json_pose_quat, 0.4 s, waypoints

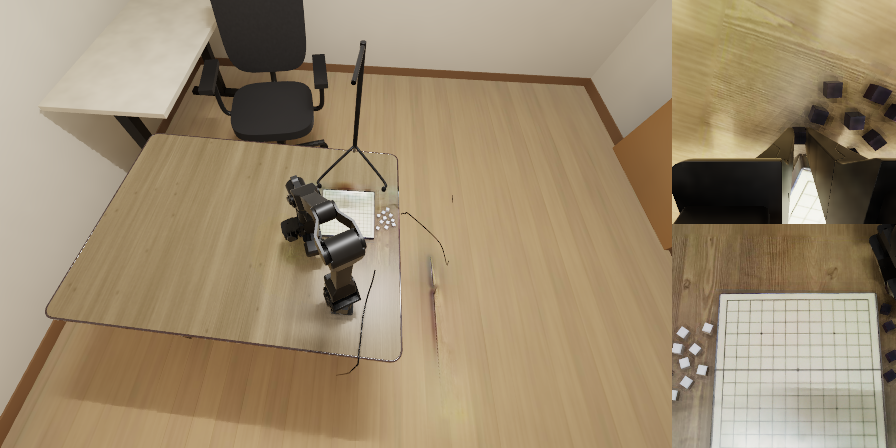R 209 117 16, 1 0 -100, 94 34 1, 7. Camera -199 3 865, 48 4 -88, 9 -100 0
{"arm": {"position": [0.209, 0.117, 0.016], "rotation": [0.002, 0.575, 0.818, 0.004], "gripper": 0.007}}

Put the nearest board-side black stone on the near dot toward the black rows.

{"arm": {"position": [0.208, 0.117, 0.036], "rotation": [0.001, 0.575, 0.818, 0.002], "gripper": 0.004}}
